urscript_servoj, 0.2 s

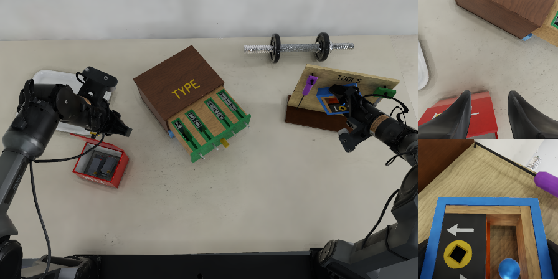R joints -31 102 -46 -83 -46 -68, 406 -373 134, 80 32 -51, 27 57 77, 88. L joints -10 85 -67 -9 58 21, 327 212 202, 28 -17 -94, -47 -88 2, 34. Camera -1 -4 865, 38 -2 -92, -3 -100 1
servoj([-0.5467, 1.7759, -0.8107, -1.4549, -0.8077, -1.1940]) # right
rq_move(40) # right
servoj([-0.1747, 1.4794, -1.1726, -0.1617, 1.0186, 0.3747]) # left
rq_move(173) # left

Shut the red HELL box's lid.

servoj([-0.5467, 1.7759, -0.8112, -1.4549, -0.8077, -1.1914]) # right
rq_move(69) # right
servoj([-0.1136, 1.4664, -1.1650, -0.1310, 1.0558, 0.3474]) # left
rq_move(170) # left
